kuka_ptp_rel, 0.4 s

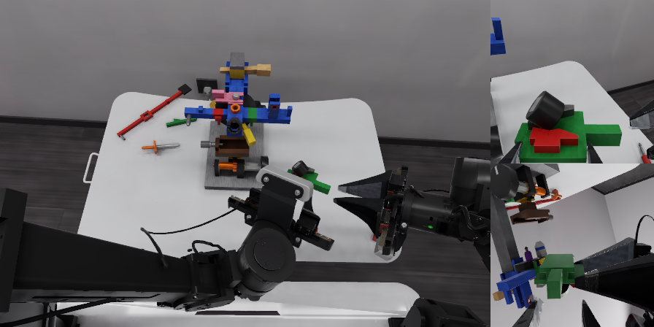R joints -7 52 26 -30 -63 141, 210 -177 219, 36 86 -37, -85 47 25, 27. L joints -77 102 46 40 -48 -19, 222 -100 213, 85 -48 -24, -45 -88 14, 44. Camera 0 -1 700, 48 -2 -88, 1 -100 3

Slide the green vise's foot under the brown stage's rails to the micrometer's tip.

R: PTP_REL {A1 4.03, A2 0.52, A3 -2.00, A4 8.19, A5 2.51, A6 6.48}
R: GRIP(26.6)
L: GRIP(0.0)
